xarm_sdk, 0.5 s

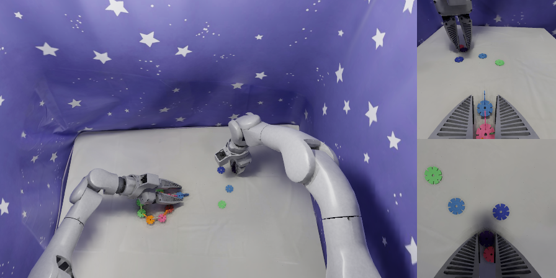R 554 -81 19, -1 0 -100, 90 44 -1, 29. L 447 153 44, 6 -76 -64, -100 -8 0, 43. Camera 20 60 1281, 47 -3 -88, -5 -100 0
right.set_servo_cartesian([554.5, -81.2, 18.8, -179.6, 0.0, 116.3])
right.set_gripper_position(206)
left.set_servo_cartesian([447.3, 152.7, 44.1, 180.0, -49.9, -85.5])
left.set_gripper_position(307)

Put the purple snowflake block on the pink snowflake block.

right.set_servo_cartesian([580.0, -111.9, 41.1, -180.2, 0.0, 111.1])
right.set_gripper_position(195)
left.set_servo_cartesian([447.3, 152.7, 44.1, 180.1, -49.9, -85.6])
